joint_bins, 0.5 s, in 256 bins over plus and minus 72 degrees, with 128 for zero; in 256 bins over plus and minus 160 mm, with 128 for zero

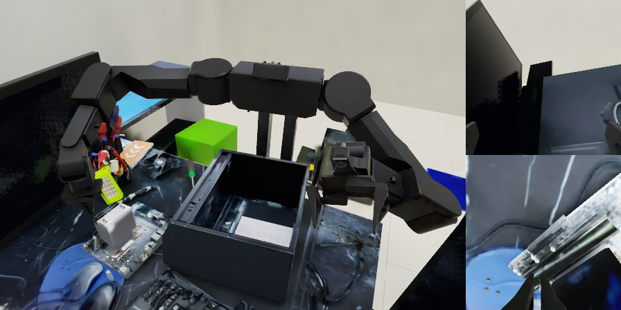R joints -80 76 101 -87 100 -21 -66, 483 -468 100, 2 2 -100, -57 82 0, 5. L joints 39 -43 -38 136 11 36 -81, 539 217 333, 96 -2 -28, -10 -95 -29, 99. Torso joints 40. Base. Camera 958 141 744, -78 -26 -56, -31 95 0

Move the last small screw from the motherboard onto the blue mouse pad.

133 110 118 159 128 115 127 0 128 128 128 128 128 128 128 253 128 128 128 128
